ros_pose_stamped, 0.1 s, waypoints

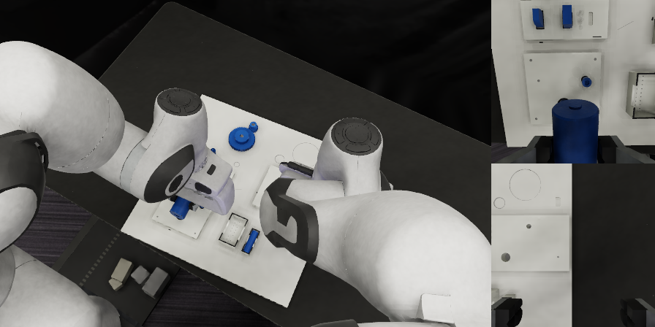R 413 -40 146, 0 0 -100, 11 -99 0, 76. L 302 215 107, -19 -2 -98, 11 -99 0, 32. Camera 37 -89 1035, 38 23 -89, 52 -86 0
right_pose: {position: {x: 0.4133, y: -0.0401, z: 0.1457}, orientation: {x: 0.998, y: 0.056, z: 0.000, w: 0.002}}
right_gripper: {position: 0.0760}
left_pose: {position: {x: 0.3019, y: 0.2151, z: 0.1069}, orientation: {x: 0.994, y: 0.052, z: -0.096, w: 0.007}}
left_gripper: {position: 0.0318}

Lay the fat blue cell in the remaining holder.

right_pose: {position: {x: 0.4120, y: -0.1294, z: 0.1546}, orientation: {x: 0.998, y: 0.059, z: -0.001, w: -0.002}}
right_gripper: {position: 0.0776}
left_pose: {position: {x: 0.3212, y: 0.1296, z: 0.0935}, orientation: {x: 0.994, y: 0.055, z: -0.097, w: 0.003}}
left_gripper: {position: 0.0000}
